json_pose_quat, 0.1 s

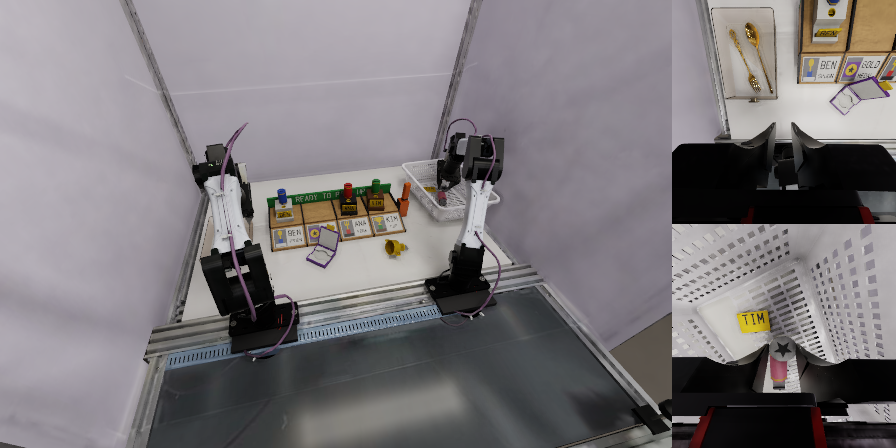R 475 -498 52, 46 -18 -87, -35 -94 1, 43. L 208 326 228, 58 -1 -81, 0 -100 1, 25. Camera -432 176 756, 72 -14 -68, -19 -98 0
{"right": {"position": [0.475, -0.498, 0.052], "rotation": [0.049, 0.952, -0.169, 0.249], "gripper": 0.043}, "left": {"position": [0.208, 0.326, 0.228], "rotation": [0.006, 0.953, 0.002, 0.304], "gripper": 0.025}}

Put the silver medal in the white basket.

{"right": {"position": [0.472, -0.500, 0.031], "rotation": [0.048, 0.950, -0.183, 0.249], "gripper": 0.000}, "left": {"position": [0.208, 0.326, 0.227], "gripper": 0.024}}
